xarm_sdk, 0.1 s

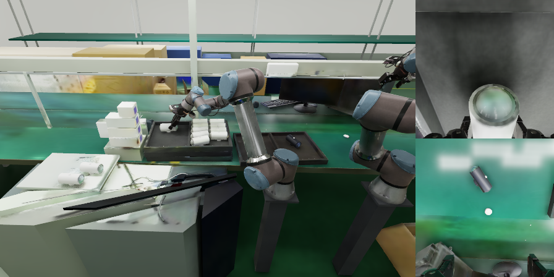R 373 -331 381, 50 -3 -87, -1 100 -5, 88. L 444 907 67, -5 62 -78, -100 -8 0, 52. Camera -861 599 796, 85 4 -53, 5 -100 0
right.set_servo_cartesian([373.1, -331.3, 380.8, -177.0, 29.9, -177.9])
right.set_gripper_position(850)
left.set_servo_cartesian([444.2, 906.7, 67.4, 179.7, 38.7, -85.6])
left.set_gripper_position(508)

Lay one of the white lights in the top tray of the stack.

left.set_gripper_position(676)
